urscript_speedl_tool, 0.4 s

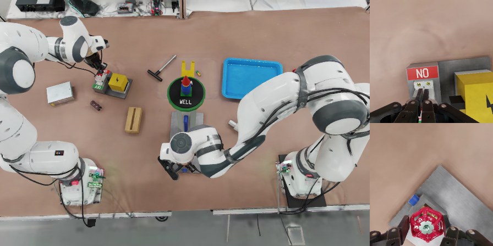R -19 1043 219, 2 100 5, -65 -2 76, 50. L -471 1028 707, 0 100 0, 94 0 -35, 0. Camera 1120, -2 93 37, 100 2 0

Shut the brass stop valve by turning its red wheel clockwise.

speedl(in_tool([0.000, 0.001, 0.000, 0.00, -0.01, 1.60]), a=5) # right
rq_move(222) # right
speedl(in_tool([-0.018, 0.002, 0.001, 0.00, 0.00, 0.00]), a=5) # left
rq_move(255) # left
